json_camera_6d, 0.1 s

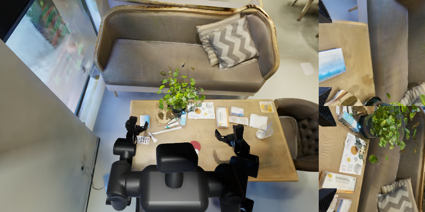R 410 132 1211, -17 -45 88, 97 -22 8, 108. L -148 104 1407, 15 -44 89, 99 14 -10, 108. Camera 1398, -2 -47 -88
{"right": {"position": [0.410, 0.132, 1.211], "rotation": [-0.157, -0.868, -0.472, 0.973, -0.219, 0.078], "gripper": 0.108}, "left": {"position": [-0.148, 0.104, 1.407], "rotation": [0.080, -0.887, -0.454, 0.985, 0.140, -0.100], "gripper": 0.108}}

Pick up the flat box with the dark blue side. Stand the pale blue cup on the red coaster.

{"right": {"position": [0.401, 0.132, 1.214], "rotation": [-0.185, -0.867, -0.462, 0.965, -0.251, 0.083], "gripper": 0.102}, "left": {"position": [-0.144, 0.108, 1.412], "rotation": [0.066, -0.900, -0.430, 0.989, 0.116, -0.092], "gripper": 0.102}}
